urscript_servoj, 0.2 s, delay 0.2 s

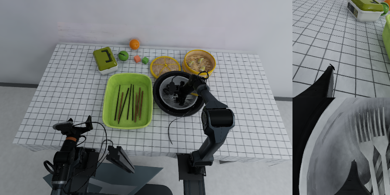R joints 3 102 -69 19 57 -92, 356 -216 62, 13 24 -96, 99 -8 12, 50. L joints 3 1 2 0 23 -14, 172 308 117, 93 5 -37, 13 -97 19, 100. Camera -107 -42 908, 47 1 -88, 4 -100 1
servoj([0.0536, 1.7850, -1.2013, 0.3337, 0.9939, -1.5996]) # right
rq_move(127) # right
servoj([0.0563, 0.0102, 0.0362, 0.0062, 0.3934, -0.2367]) # left
rq_move(0) # left

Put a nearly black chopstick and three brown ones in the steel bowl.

servoj([0.2148, 1.6601, -1.2776, 0.2487, 1.0650, -1.0375]) # right
rq_move(97) # right
